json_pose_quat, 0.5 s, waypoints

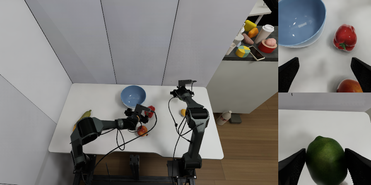R 508 -333 114, 51 -24 -83, -12 -97 21, 69. L 313 -8 131, 65 -12 -75, -32 -94 -13, 97. Camera -170 -36 1091, 57 3 -82, 4 -100 0
{"right": {"position": [0.508, -0.333, 0.114], "rotation": [0.116, 0.956, -0.030, 0.268], "gripper": 0.069}, "left": {"position": [0.313, -0.008, 0.131], "rotation": [0.004, -0.920, 0.176, -0.351], "gripper": 0.097}}

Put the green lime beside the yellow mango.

{"right": {"position": [0.531, -0.382, 0.073], "rotation": [0.130, 0.947, -0.097, 0.278], "gripper": 0.063}, "left": {"position": [0.329, -0.050, 0.114], "rotation": [-0.037, -0.914, 0.160, -0.372], "gripper": 0.099}}
